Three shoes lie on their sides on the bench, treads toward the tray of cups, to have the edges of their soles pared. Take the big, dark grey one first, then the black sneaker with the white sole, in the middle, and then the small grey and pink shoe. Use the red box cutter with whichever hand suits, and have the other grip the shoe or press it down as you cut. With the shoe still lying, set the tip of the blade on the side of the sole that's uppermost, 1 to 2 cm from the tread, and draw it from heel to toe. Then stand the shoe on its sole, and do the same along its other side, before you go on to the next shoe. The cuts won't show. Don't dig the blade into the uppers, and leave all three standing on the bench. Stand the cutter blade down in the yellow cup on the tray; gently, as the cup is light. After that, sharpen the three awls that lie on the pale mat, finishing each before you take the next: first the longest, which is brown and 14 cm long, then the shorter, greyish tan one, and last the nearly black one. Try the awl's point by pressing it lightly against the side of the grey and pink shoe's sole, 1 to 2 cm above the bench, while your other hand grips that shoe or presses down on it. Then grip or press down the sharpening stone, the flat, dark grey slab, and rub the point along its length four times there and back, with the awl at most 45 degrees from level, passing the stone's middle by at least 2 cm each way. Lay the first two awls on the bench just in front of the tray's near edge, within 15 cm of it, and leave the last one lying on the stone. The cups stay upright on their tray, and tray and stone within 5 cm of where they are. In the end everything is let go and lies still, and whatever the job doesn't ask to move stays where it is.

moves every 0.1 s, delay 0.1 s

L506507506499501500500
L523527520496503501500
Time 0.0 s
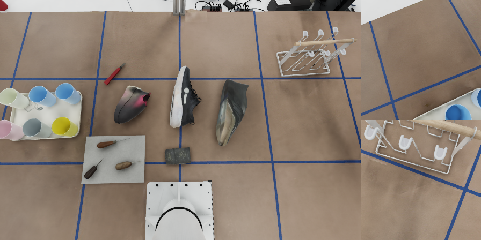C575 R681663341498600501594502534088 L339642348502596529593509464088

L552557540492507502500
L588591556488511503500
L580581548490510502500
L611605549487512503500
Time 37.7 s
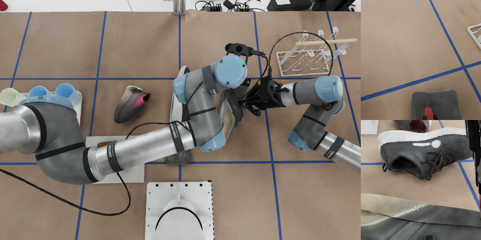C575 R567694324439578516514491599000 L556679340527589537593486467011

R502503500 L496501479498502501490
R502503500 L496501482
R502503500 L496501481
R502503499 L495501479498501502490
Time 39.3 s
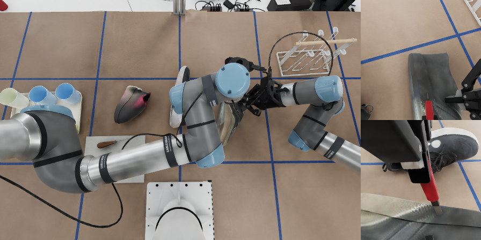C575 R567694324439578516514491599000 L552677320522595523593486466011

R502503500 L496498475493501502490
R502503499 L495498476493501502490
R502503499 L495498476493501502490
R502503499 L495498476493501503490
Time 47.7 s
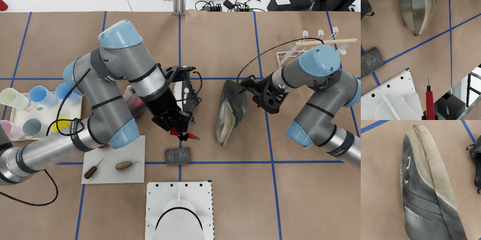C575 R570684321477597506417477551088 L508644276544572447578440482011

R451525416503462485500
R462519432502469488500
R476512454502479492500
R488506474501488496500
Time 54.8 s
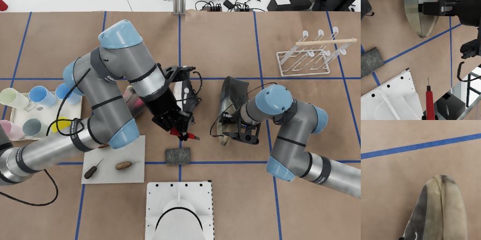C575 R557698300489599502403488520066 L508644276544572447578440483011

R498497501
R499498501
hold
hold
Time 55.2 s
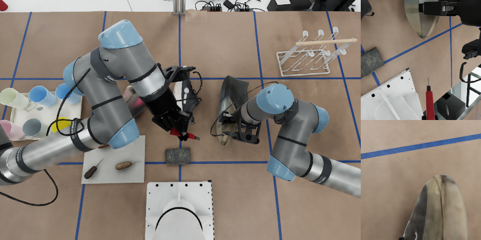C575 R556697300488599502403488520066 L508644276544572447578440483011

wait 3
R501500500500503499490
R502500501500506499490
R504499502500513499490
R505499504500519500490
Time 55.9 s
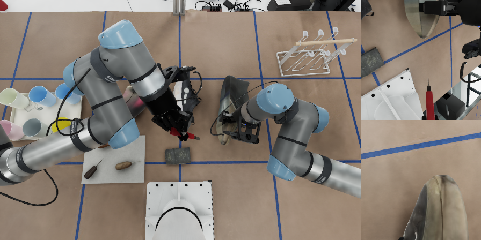C575 R557697300488599502403488522066 L508644276544572447578440483011

R507498504500525500490
R508499505500529500490
R509498505501532500490
R509498506501533500490
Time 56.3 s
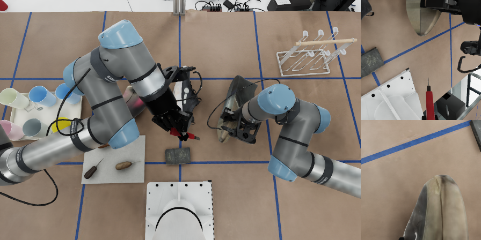C575 R558697301489599505409488540066 L508644276544572447578440483011

R509499506501534500490
R509499505500534500490
R509500505500534500490
R509500505500534500490
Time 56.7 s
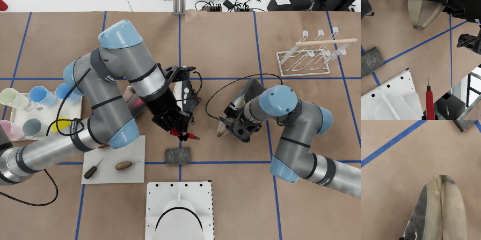C575 R560696303491599509426487566066 L508644276544572447578440483011

R509500505499534499490
R509500505499534499490
R510500504497534498490
R509499505496534498490
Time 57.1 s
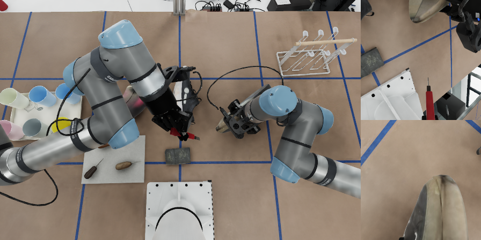C575 R562696304493599510444488582065 L508644276544572447578440483011

R509499505495533497490
R509499505493533497490
R509501505491533497490
R509501505489533497490
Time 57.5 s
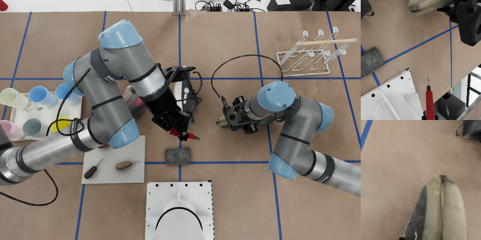C575 R564696305498600507469492595065 L508644276544572447578440483011

R509501505488532498490
R509501504487532498490
R508501504485531499490
R508501504485531500490
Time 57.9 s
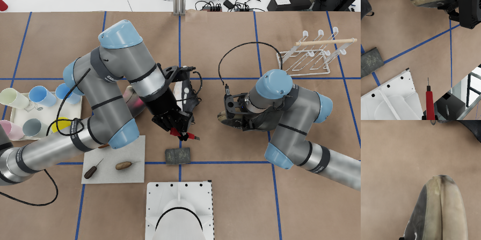C575 R567696307500600496499504600065 L508644276544572447578440483011

R508501504484530501490
R507500504483530502490
R507500504483530503490
R507500504483529504490
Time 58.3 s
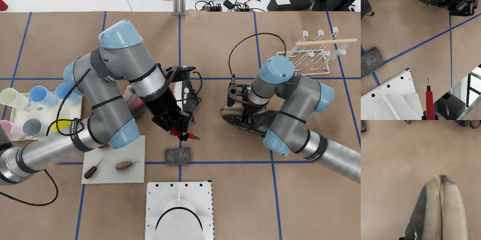C575 R568696307497599485520515597065 L508644276544572447578440483011

R506501504483529506490
R507501504483529507490
R507501504483529508490
R508501504484529509490
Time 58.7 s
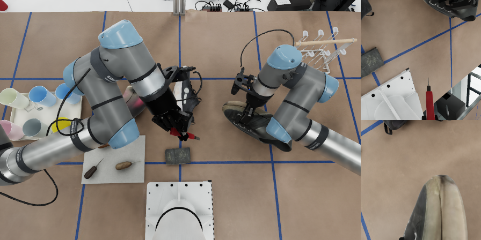C575 R569696308487595473541530586065 L508644276544572447578440483011

R508501505484529510490
R508501505485529510490
R508502505485529511490
R509502504486529512490
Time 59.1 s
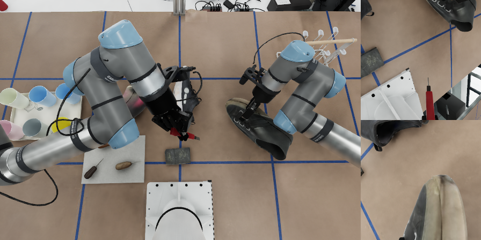C575 R571696310470589466559546567065 L508644276544572447578440483011

R509502504487529512490
R510502504488528513490
R509501503491522510490
R508501503492520509490
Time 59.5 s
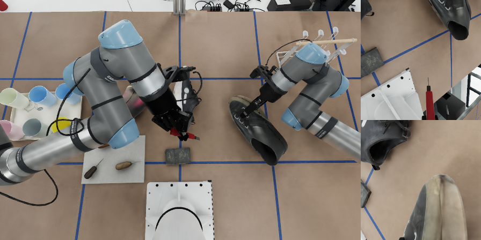C575 R572697311453581466567558546065 L508644276544572447578440483011

R508501502494519508490
R507502503494518508490
R507502503495518507490
R507502504496517507490
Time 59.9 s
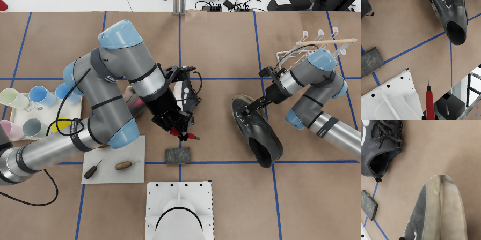C575 R574697312442576470569565533065 L508644276544572447578440483011

R506502504497516506490
R505502503498514505490
R505503503498513504490
R503503501498509503490
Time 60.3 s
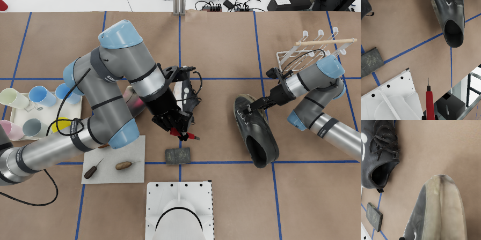C575 R575697313435573477569569523065 L508644276544572447578440483011

R503503501499509503490
R503503501499508502490
R503503501499509502490
R504503501499509502490
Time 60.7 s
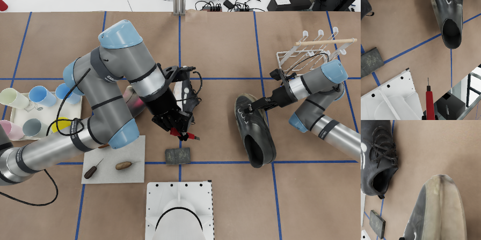C575 R576697313432571481569571517065 L508644276544572447578440483011

R504503501499510502490
R504503502499509502490
R503503502499509501490
R503503502499509501490
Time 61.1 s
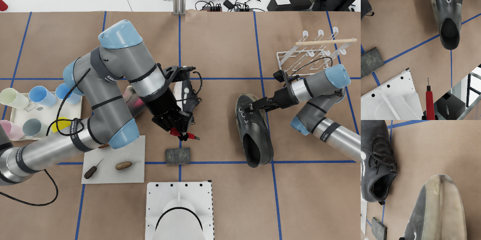C575 R576697314429569486568572512065 L508644276544572447578440482011

R503504502499509500490
R502503501499507500490
R501502500500505500490
hold
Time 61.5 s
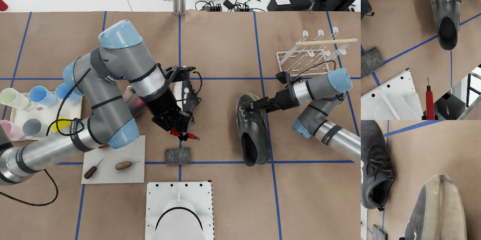C575 R577698315429569490569572507065 L508644276544572447578440483011

hold
hold
hold
hold
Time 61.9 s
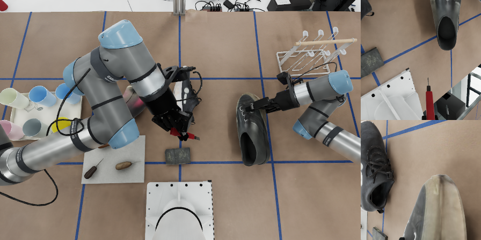C575 R577698315428569492569572506065 L508644276544572447578440483011

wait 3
R500504500498500502490
R500508500496500503490
R500511500496500503490
R500511500497500502490
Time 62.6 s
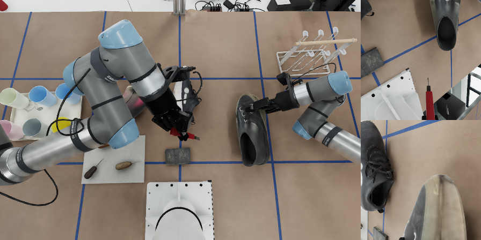C575 R577699314427568491568573505065 L508644276544572447578440483011

R500508500498500501524
R500506500499500501524
R500504500499500500524
R500502500499500500524
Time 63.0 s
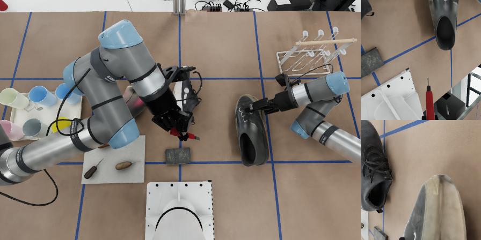C575 R577701314427567490567574504066 L508644276544572447578440483011

R500501500499500500522
R500501500500500500506
hold
hold
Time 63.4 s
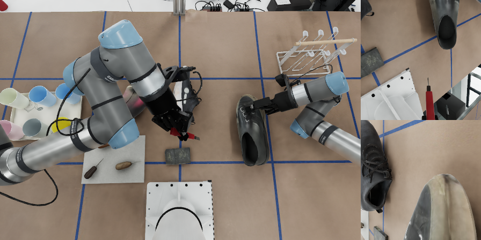C575 R577701314426567489567574503088 L508644276544572447578440483011

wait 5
R506498501
R512496501
R517494502
R521496503
R523500504
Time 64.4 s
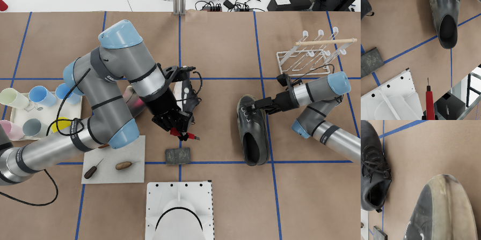C575 R579701314426567490567574504088 L508644276544572447578440483011

R524504504
R524506504
R520506503
R519508503
